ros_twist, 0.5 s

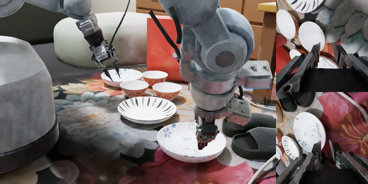R 298 -446 95, 25 41 -88, -44 -76 -48, 23. L 316 103 83, 39 -14 -91, -86 31 -41, 29. Camera -91 -918 444, 41 84 -36, 90 -44 0

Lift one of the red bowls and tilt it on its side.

right_twist: {linear: {x: -0.001, y: 0.000, z: 0.001}, angular: {x: 0.00, y: 0.00, z: 0.00}}
right_gripper: {position: 0.024}
left_twist: {linear: {x: 0.033, y: -0.016, z: -0.076}, angular: {x: 0.00, y: 0.00, z: 0.00}}
left_gripper: {position: 0.028}
